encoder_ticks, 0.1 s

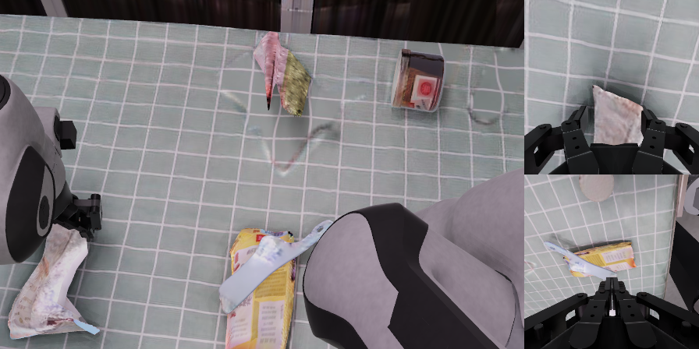R joints 14 -30 5 -169 44 143 37, 319 -91 183, 6 42 -91, -99 15 0, 1. L joints -12 13 12 -154 -12 166 -44, 406 270 21, 0 0 -100, 18 -98 0, 56. Camera 86 -44 890, 45 6 -89, 13 -99 0
2203,1712,2110,128,2546,3677,2473,1,1913,2200,2182,300,1916,3941,1545,56

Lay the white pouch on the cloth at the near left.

2203,1712,2110,128,2546,3677,2473,0,1916,2205,2179,305,1914,3941,1546,85
